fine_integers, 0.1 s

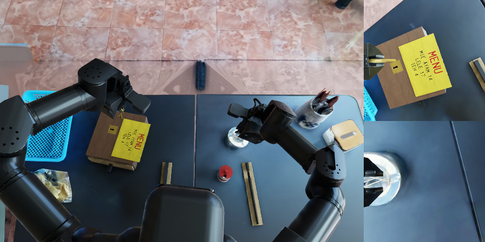R 526 -228 89, 6 31 -95, 98 -21 0, 14. L 490 263 301, -3 9 -100, -87 48 6, 4. Camera 40 -1 1257, 40 2 -92, 8 -100 1
52643,-22800,8892,-22647,-18359,-3598,1371,49003,26282,30134,-15843,26845,1360,430

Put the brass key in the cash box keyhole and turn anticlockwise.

52642,-22800,8891,-22639,-18380,-3590,1500,48885,31255,33555,-18964,24880,526,0
